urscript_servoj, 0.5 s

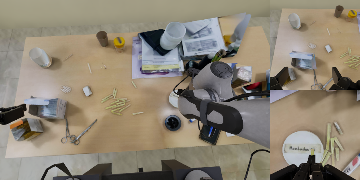R joints -6 4 7 -152 0 155 23, 421 -292 60, -2 1 -100, -38 -93 0, 3. L joints 5 -65 7 -162 2 126 8, 347 364 388, 49 -1 -87, 0 -100 1, 88. Camera 235 -11 839, 31 -2 -95, -6 -100 0
servoj([-0.1063, 0.0722, 0.1308, -2.6462, 0.0049, 2.7004, 0.3938]) # right
rq_move(247) # right
servoj([0.0874, -1.1287, 0.1226, -2.8272, 0.0279, 2.2058, 0.1339]) # left
rq_move(0) # left

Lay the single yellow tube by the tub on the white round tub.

servoj([-0.0989, 0.1398, 0.1147, -2.6460, -0.0331, 2.7761, 0.4975]) # right
rq_move(254) # right
